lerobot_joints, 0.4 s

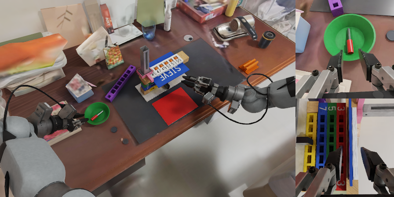R joints -136 -46 65 102 11 -8 45, 623 -59 127, 78 63 0, 0 0 100, 32. L joints -42 -48 115 -32 -85 -11 76, 668 400 78, 29 -55 -78, -92 -37 -8, 24. Camera 231 308 814, 47 -22 -86, -44 -90 -1
{"right_j1.pos": -136.1, "right_j2.pos": -45.6, "right_j3.pos": 65.1, "right_j4.pos": 102.4, "right_j5.pos": 11.1, "right_j6.pos": -8.0, "right_j7.pos": 45.0, "right_grip.pos": 32, "left_j1.pos": -42.4, "left_j2.pos": -48.3, "left_j3.pos": 114.9, "left_j4.pos": -32.1, "left_j5.pos": -84.7, "left_j6.pos": -10.8, "left_j7.pos": 75.9, "left_grip.pos": 24}

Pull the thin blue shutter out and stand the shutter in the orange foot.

{"right_j1.pos": -137.0, "right_j2.pos": -46.9, "right_j3.pos": 66.0, "right_j4.pos": 101.0, "right_j5.pos": 11.6, "right_j6.pos": -8.0, "right_j7.pos": 45.1, "right_grip.pos": 32, "left_j1.pos": -42.4, "left_j2.pos": -48.3, "left_j3.pos": 114.9, "left_j4.pos": -32.1, "left_j5.pos": -84.7, "left_j6.pos": -10.8, "left_j7.pos": 75.9, "left_grip.pos": 24}
